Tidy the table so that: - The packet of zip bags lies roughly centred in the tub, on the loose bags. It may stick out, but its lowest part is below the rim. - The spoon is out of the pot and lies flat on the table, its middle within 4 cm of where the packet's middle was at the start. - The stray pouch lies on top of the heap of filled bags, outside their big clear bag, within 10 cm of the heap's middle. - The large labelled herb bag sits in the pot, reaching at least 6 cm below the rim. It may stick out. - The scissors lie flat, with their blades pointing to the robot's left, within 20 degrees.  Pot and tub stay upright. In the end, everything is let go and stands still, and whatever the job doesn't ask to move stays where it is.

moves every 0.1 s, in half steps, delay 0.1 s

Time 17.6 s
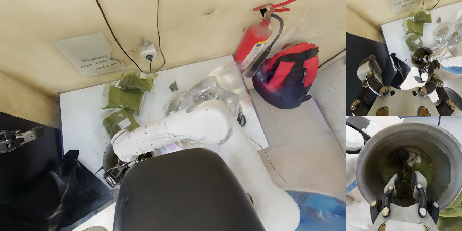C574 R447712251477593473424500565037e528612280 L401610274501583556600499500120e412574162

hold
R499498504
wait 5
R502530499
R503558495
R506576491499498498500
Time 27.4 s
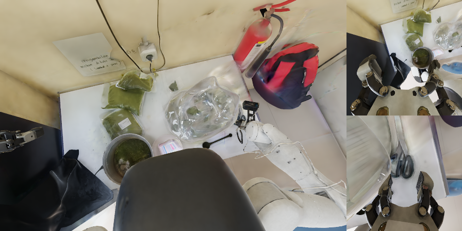C574 R597730307509591541598499482068e635656218 L401610274501583556600499500120e412574162

R509510525500506500500
R509510525500506500500
R507512516e494518507
R503514507e493520496
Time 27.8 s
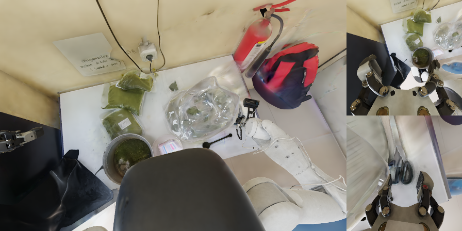C574 R599733311510591541598499478068e635657222 L401610274501583556600499500120e412574162

R498516500
R500516500
R500508502
hold
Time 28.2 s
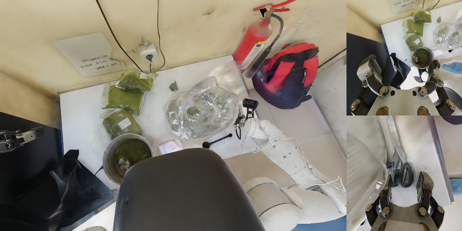C574 R599736311510591541597499478068e634660221 L401610274501583556600499500120e412574162

R500500502502500500460
R502500500500500500460
R500500498500500500460
R500500500500500500460
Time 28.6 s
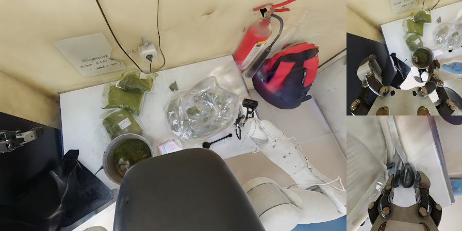C574 R599736312510591541597499478053e634660221 L401610274501583556600499500120e412574162

R500500500500500500460
R500500500500500500460
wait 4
R513496489
R524490475
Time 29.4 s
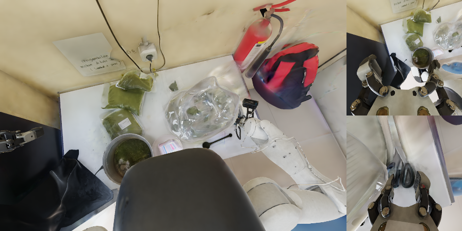C574 R600736311510591541598499478053e634660220 L401610274501583556600499500120e412574162

R533484465500484498490
R534480459500470498490
R544478451499460496490
R548478445499450494490
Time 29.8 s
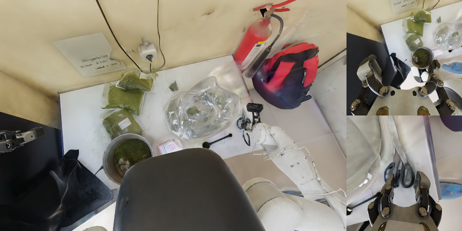C574 R606732303502590543600498499053e633655206 L401610274501583556600499500120e412574162

R554482443500452492490
R557490441499456494490
R552494446501452494490
R551496450502450492490e477488449
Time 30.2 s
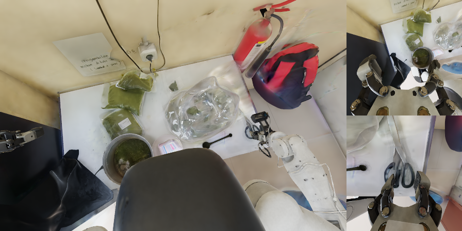C574 R615729292489590542593494538053e630649193 L401610274501583556600499500120e412574162

R536496461501448494490e481502467
R522494474505446497490
R506494491505444497490
R499500496501444496490
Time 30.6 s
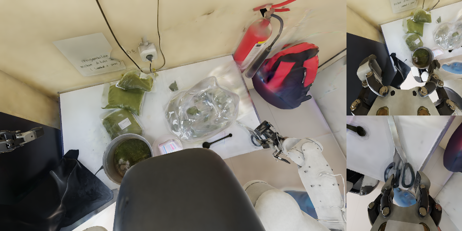C574 R618729286476590537572491568053e629648189 L401610274501583556600499500120e412574162

R488500507500442498490
R485498511502442499490
R483500512502442500490
R484504507498440500490e540428585
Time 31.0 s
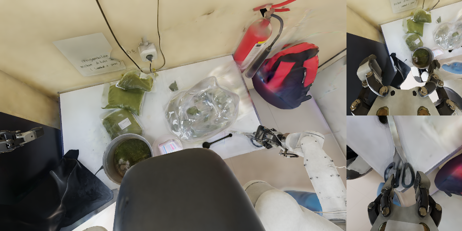C574 R615728288462589524532488594053e634644199 L401610274501583556600499500120e412574162

R490512500497438497490
R495516497497440497490
R499518498497444497490
R498518501496446499490
